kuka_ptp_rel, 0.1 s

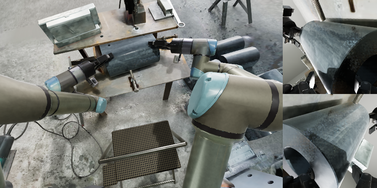R joints 82 -35 76 -157 -13 -11, 807 -24 140, 23 95 -19, -56 29 77, 70. L joints 80 -45 112 -231 -116 -48, 703 195 141, 78 -58 -25, 18 58 -80, 71. Camera 206 -56 730, 44 9 -89, 9 -99 -5

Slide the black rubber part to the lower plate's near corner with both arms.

R: PTP_REL {A1 0.01, A2 0.00, A3 -0.06, A4 0.04, A5 0.00, A6 0.01}
R: GRIP(70.3)
L: GRIP(70.3)
